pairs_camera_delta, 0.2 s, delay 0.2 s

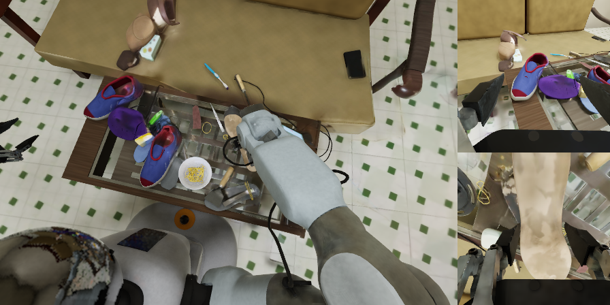R 60 -31 800, -4 6 100, -95 29 -5, 57. L -602 -76 653, 55 -69 48, 82 54 -18, 92. Camera 945, 0 -25 -97

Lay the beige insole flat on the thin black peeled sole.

R: position x=+1 y=-58 z=+62 rotation rx=-4.6 ry=-0.9 rz=-4.4 grip=-40
